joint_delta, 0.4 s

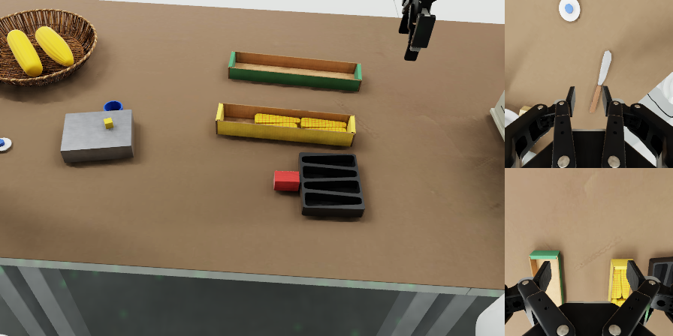R joints 24 6 -19 -111 3 114 99, 570 -312 174, -1 -1 -100, -100 6 1, 87. L joints -5 -33 25 -157 19 125 64, 327 530 112, 0 0 -100, -81 -59 0, 40. Camera -246 -17 721, 66 -1 -75, 3 -100 4

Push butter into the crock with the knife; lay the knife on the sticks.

R500500500500500500500501 L533448569458571500662501
